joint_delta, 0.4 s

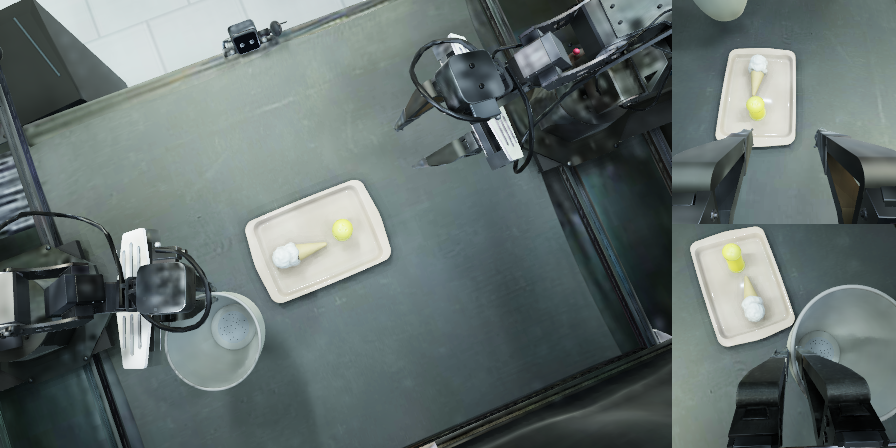R joints -10 -32 48 -12 36 13, 81 -171 171, 23 56 -80, 96 -28 7, 5. L joints 0 -34 46 3 30 -5, 5 138 216, 1 -74 -67, -100 -3 2, 46. Camera 114 -12 744, -10 5 -99, 37 93 1

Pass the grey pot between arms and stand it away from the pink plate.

R312457578496484517495 L498515508502498505501
